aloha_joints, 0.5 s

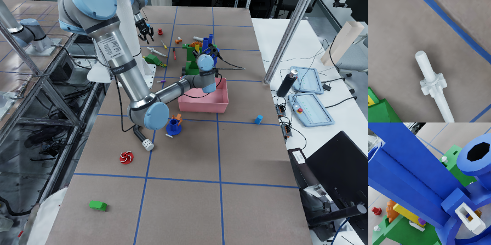R joints 46 -59 82 -5 139 58, 460 -89 245, -9 84 -54, 69 -34 -64, 65. L joints 35 -67 -135 -110 -36 116, 62 303 109, 42 -24 -87, 73 66 17, 44. Camera 420 -1132 1012, -3 57 -82, 100 5 0
[0.607, -1.173, -2.348, -1.927, -0.627, 2.025, 0.51, 0.802, -1.030, 1.424, -0.081, 2.421, 1.018, 0.74]

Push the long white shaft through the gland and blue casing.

[0.453, -1.259, -2.208, -2.022, -1.037, 1.785, 0.51, 0.802, -1.030, 1.424, -0.081, 2.421, 1.018, 0.74]
